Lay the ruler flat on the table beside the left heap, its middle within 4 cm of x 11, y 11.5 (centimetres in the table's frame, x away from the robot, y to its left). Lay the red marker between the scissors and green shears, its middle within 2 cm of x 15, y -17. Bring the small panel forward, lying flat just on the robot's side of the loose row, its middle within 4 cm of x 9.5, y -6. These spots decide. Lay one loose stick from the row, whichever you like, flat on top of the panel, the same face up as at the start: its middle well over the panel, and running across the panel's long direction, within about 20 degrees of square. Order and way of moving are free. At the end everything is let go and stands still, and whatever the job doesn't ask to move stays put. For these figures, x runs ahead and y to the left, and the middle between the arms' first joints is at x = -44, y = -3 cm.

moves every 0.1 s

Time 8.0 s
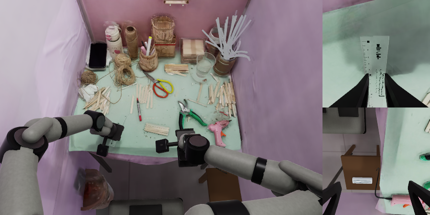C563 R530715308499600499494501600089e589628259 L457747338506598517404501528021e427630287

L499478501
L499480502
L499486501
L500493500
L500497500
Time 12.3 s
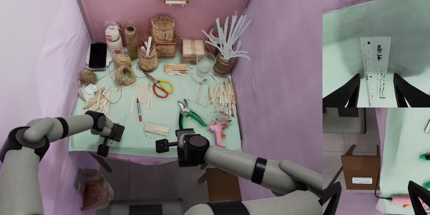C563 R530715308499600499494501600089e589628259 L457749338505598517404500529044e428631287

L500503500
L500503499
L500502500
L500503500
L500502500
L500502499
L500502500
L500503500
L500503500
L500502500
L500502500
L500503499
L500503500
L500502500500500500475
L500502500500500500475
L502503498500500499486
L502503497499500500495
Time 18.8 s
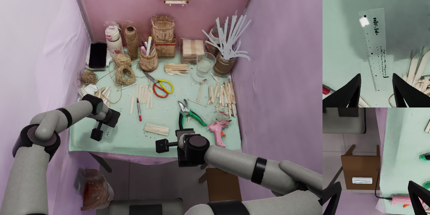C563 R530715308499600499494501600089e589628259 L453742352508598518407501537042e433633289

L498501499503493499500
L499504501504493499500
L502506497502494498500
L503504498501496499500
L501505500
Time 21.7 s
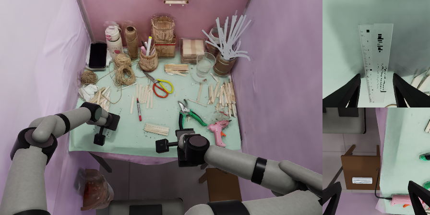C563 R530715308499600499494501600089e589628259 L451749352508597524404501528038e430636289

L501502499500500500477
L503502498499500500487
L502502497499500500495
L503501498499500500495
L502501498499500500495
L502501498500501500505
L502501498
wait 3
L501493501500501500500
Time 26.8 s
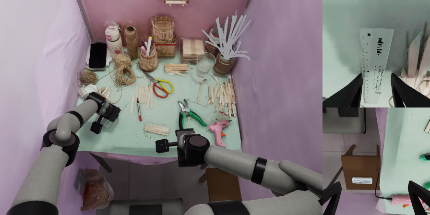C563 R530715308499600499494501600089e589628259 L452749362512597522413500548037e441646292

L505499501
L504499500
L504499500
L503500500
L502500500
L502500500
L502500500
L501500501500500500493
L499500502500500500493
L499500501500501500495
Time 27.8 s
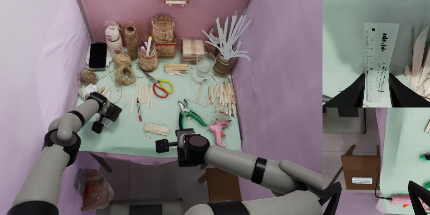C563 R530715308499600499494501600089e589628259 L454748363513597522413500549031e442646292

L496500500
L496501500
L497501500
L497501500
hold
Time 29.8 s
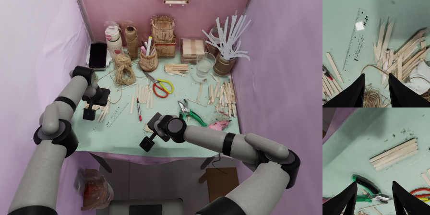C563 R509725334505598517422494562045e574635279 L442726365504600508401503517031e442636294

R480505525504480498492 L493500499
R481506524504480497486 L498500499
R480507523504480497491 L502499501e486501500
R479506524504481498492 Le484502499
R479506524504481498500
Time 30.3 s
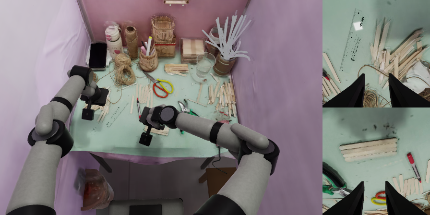C563 R501728346504597525405495531027e565639286 L441726365503600508401502517031e439636294

R479506524504480498500
R478506522504480498500
R478507522504480498500
R478507522504480498500
R478507522503481498500 Le490503499
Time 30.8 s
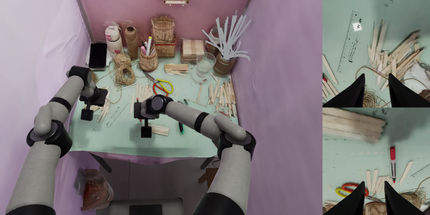C563 R492731358498595533400499496026e554642292 L440726365502600508401501516031e438637294

R478506520503481498500 Le490503499
R484504512502488499500
R486507508500496501500
R489510508
R491511508
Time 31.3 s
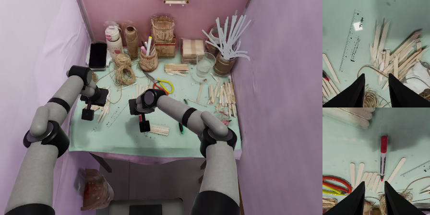C563 R486735365495594534401501483026e544645295 L441726365503600508401501516031e436637294

R490509505
R490507505
R493506504 L502499500
R494505503 L502499500
R495504502
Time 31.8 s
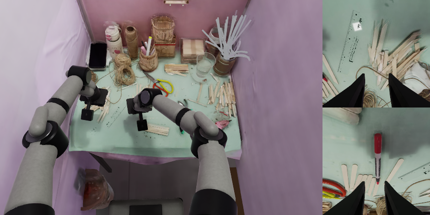C563 R483738367495594534401501483026e538648296 L440726365502600508401501516031e436637293

R495503502
R495504502
R496504503 Le495503500
R496503501 Le495503500
R497501500
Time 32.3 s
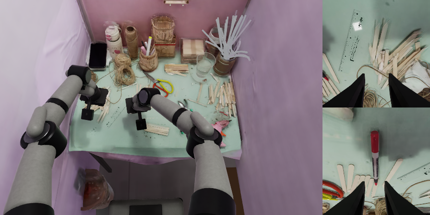C563 R482739368495594534401501483026e536649297 L441726365502600508401501516031e435637293

R497500499
R499500500
hold
hold
hold
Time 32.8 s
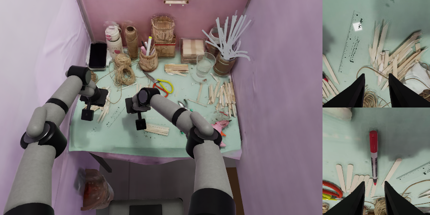C563 R482739368494594534402500483026e535649297 L440726365503600508401501516031e435638293

hold
hold
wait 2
R500513502500499500500
R500526504
R499522500
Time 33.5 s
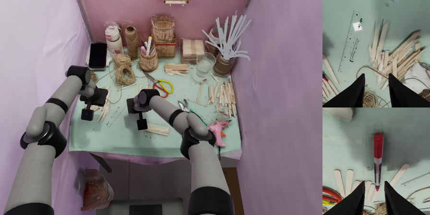C563 R483745370495594534402501482026e532652297 L440726365502600508401501516031e434638293

R496514497
R495510499
R498507502
R500505500
R499502500500500500480
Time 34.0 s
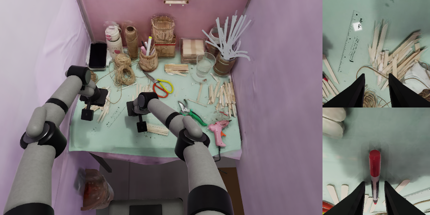C563 R482749369494594533402500481020e528654297 L440726365502600508401501516031e434638293

R499500500501500500480
R500500500501500500493
hold
R503501501
R502501501
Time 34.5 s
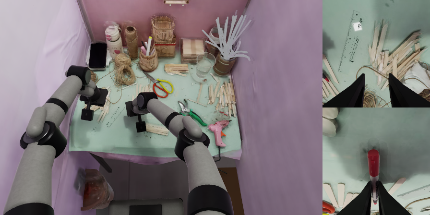C563 R481748369493594534402500481009e529654297 L440726365502600508401501516031e434638293

R501494500
R500488500
R501482501
R502476504
R502480503
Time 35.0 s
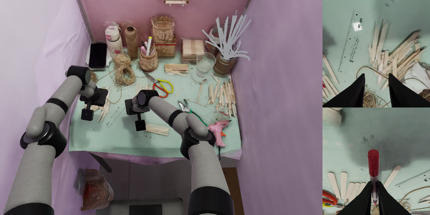C563 R480742369493594534402499482009e532652297 L440726365502600508401501516031e434638293

R503486501
R502494500
R501497500
R501499500
hold
R514499503500506499500
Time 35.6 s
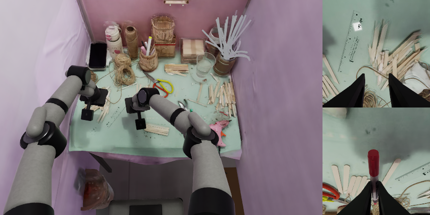C563 R481740369493594534402499483009e534650297 L440726365502600508401501516031e434638293

R527499505500513499500
R537500508500518499500
R539501508500518499500
R535500508500517500500
R533500507500517500500
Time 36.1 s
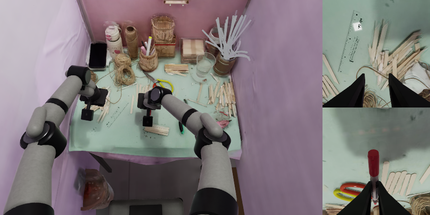C563 R498740373505594534401501511009e542650296 L440726365502600508401501516031e434638293

R534500507500517500500
R534501506500517500500
R533501506500517501500
R529502506500515501500
R520502504500511500500
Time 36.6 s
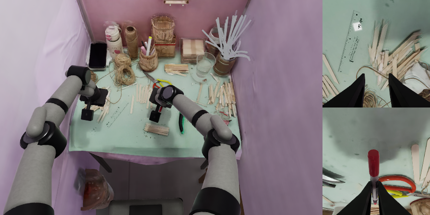C563 R513740377513594532407500537009e547650294 L440726365502600508401501516031e434638293

R512508502500505500500
R507512501
R506513501500501500500
R500510501
R497507502
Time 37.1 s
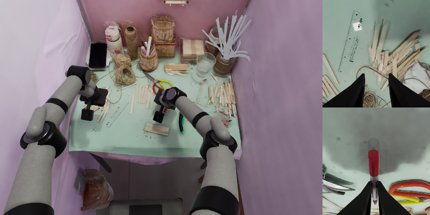C563 R518745378516594531409501542009e546653294 L440726365502600508401501516031e434638293

R498505502
R500505501
R499505501
R499505501500500501500
R499505500
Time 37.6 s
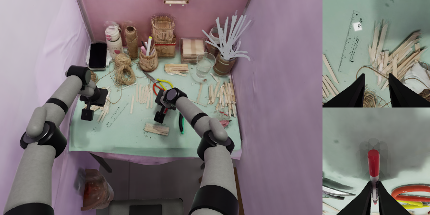C563 R519748378516594531409501542009e545654295 L440726365502600508401501516031e434638293

R498503500
R497502501501500501521
R496500501501500501521
R497500501500499500513
R498500501
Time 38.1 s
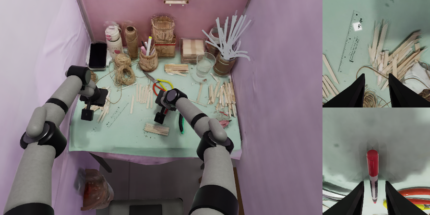C563 R519749378516594531409501542028e544654295 L440726365502600508401501516031e434638293

R497499501
R498500500
R500500500
hold
R500492500
R500484500
R499481496499509502500
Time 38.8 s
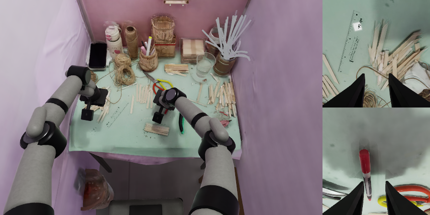C563 R516745377514594530410499543028e546653294 L440726365502600508401501516031e434638293

R502481494499517503500
R501485490498520504506
R500487488497520504506
R499488487497520504510
R498489486497520504507
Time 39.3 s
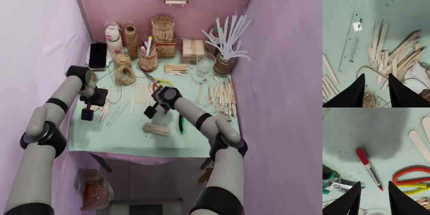C563 R514738373515596522430494571038e553651292 L440726365502600508401501516031e434638293

R497492483497520504510
R496495482497520504506
R495498481497519504509
R494500481497519505507
R494503479496519505510
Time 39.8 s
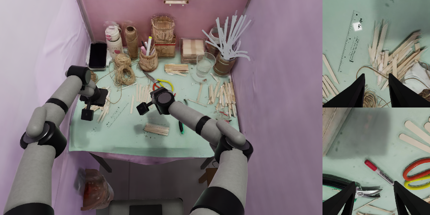C563 R511734366512598515459492591053e556651291 L440726365502600508401501516031e434638293

R494504478495520505507
R493503479496520505508
R492502480496520505505
R493503480496519505500
R492501481497519505500
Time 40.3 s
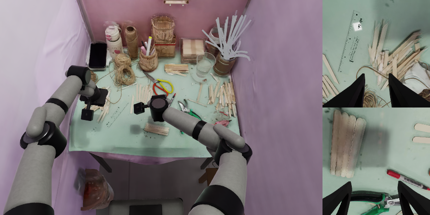C563 R508735356507600505494495600061e556655290 L440726365502600508401501516031e434638293

R490501481497519505500
R490502482497519505500
R493502489498512504500
R492504490499505503500
R494505491499503501500
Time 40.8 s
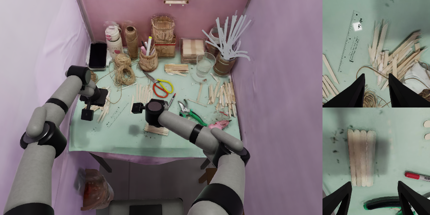C563 R505736350502600501516498599061e556659289 L440726365502600508401501516031e434638293

R495506490499503501500
R495505492499503501500
R495505492
R497504493499502501500
R496503494
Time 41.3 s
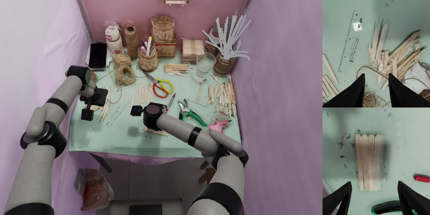C563 R504738347501600501520499598061e556661288 L440726365502600508401501516031e434638293

R496504493499502501500
R497503494
R497502496
R498501498
R498500498
R498500498
R499500498
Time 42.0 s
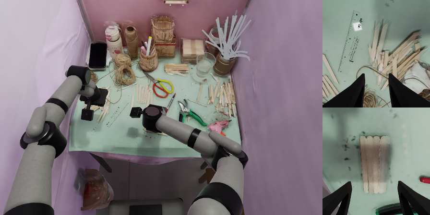C563 R503739345501600500521500598061e556663288 L440726365502600508401501516031e434638293

hold
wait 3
R500513500
R501525501
R501521499
R501514500
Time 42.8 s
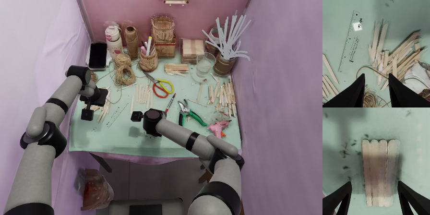C563 R503747343500600498522502598061e555667287 L440726365502600508401501516031e434638293

R500510503
R500507504
R501505501
R500503502
R500502503
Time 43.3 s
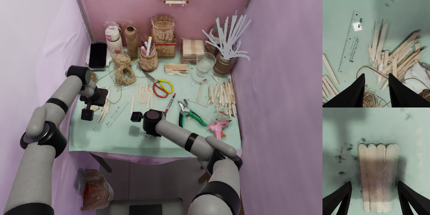C563 R503749344500600499522501598061e554668286 L440726365502600508401501516031e434638293

R501502502501500500474
R501501502501500500474
R501500503500500500486
R502500502500500500495
R501499502500500500495
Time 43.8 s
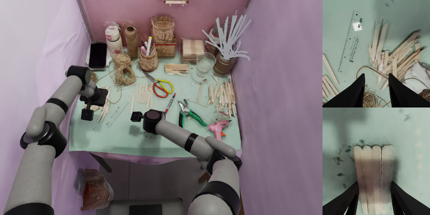C563 R503749344500600499522501598042e554669286 L440726365502600508401501516031e434638293

R501499502501500499495
R501494501501500500505
R500490500
R500484499
R503481499
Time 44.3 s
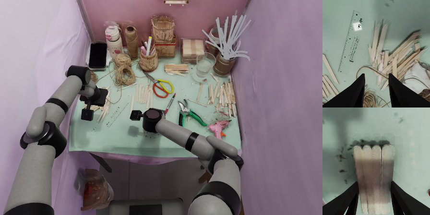C563 R502745345499600501522499598042e555667287 L440726365502600508401501516031e434638293

R502483500
R501489499
R501496497
R501499496
R501500497
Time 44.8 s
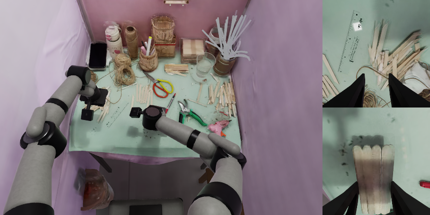C563 R502741346499600501522499598042e555664287 L440726365502600508401501516031e434638293

R501501497
R501501497
R501501497
R501500498
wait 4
R492501512499495500500
R484502524499490500500
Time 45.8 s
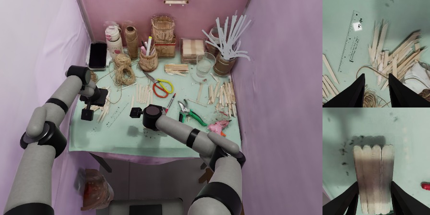C563 R502742347500600498519502598042e554664288 L440726365502600508401501516031e434638293

R479499529501489500500
R480496522502492500500
R485503516501494501500
R491510513501495500500
R494510510501497500500
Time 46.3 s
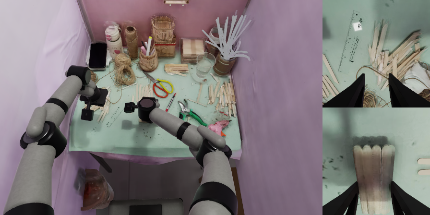C563 R496744356501600499507501600042e545663292 L440726365502600508401501516031e434638293

R492509507500497501500
R492507507501497501500
R494505507
R495505505501498500500
R495504506
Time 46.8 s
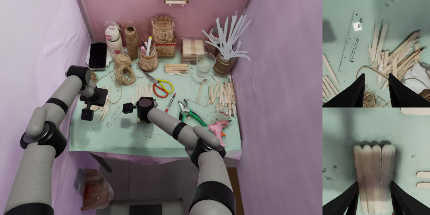C563 R494747358501600499504501600042e541664293 L440726365502600508401501516031e434638293

R496503506501498500500
R495503506
R496503505
R496502503501499501518
R497501502501499501518
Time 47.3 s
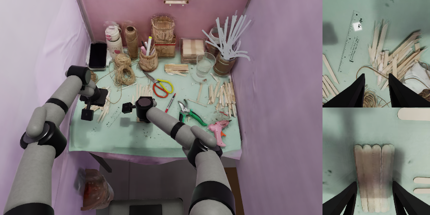C563 R493748359501600499502501600052e539664293 L440726365502600508401501516031e434638293

R498501503501499500512
R499501503
R499500503
R498500502
hold
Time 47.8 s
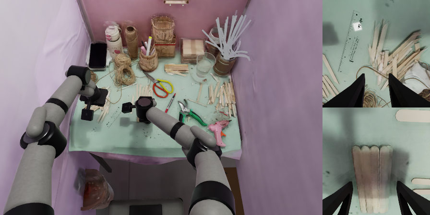C563 R493748359501600499501501600059e539664293 L440726365502600508401501516031e434638293

hold
hold
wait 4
R500493500
R500486500
R501486501501492499500
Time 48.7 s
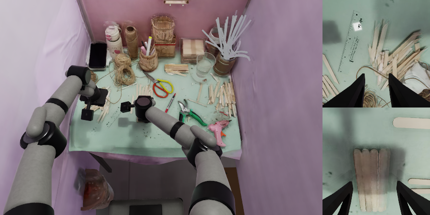C563 R491746360500600501499499600059e539664293 L440726365502600508401501516031e434638293

R505489504502485497500
R506494503502482496500
R506494504503482495500
R505492505503482495492
R505491505503482496492
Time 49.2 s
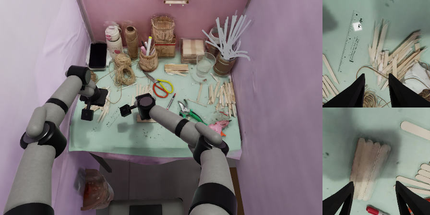C563 R492742362504600507468495595053e543659294 L440726365502600508401501516031e434638293

R505492505503481496490
R506494506503481495495
R506495507503482495492
R506494508504482496495
R508496508504482496492
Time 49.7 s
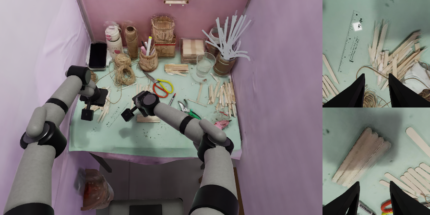C563 R492739365506599515437492577039e545655294 L440726365502600508401501516031e434638293

R509498508504482495495
R508498509504483495492
R506498509503482495495
R505498509503482496492
R504499509504482496494
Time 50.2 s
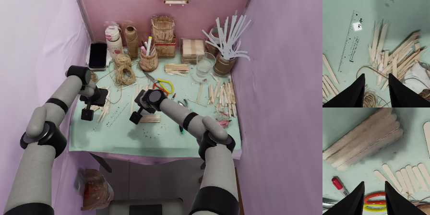C563 R495739369507597524415493553025e545652295 L440726365502600508401501516031e434638293

R501498508504481496493
R501499508504481496500
R502499509503482496500
R502499508503482496500
R501499508504481496500
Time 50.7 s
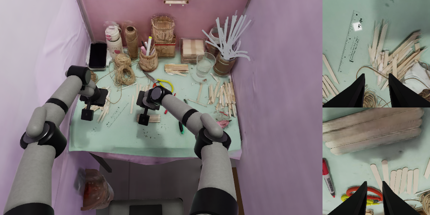C563 R496740373503595531402497521020e541650296 L440726365502600508401501516031e434638293

R501499509504481496500
R501504507502488497500
R500507504501494499500
R497506502501496500500
R498507500500497500500
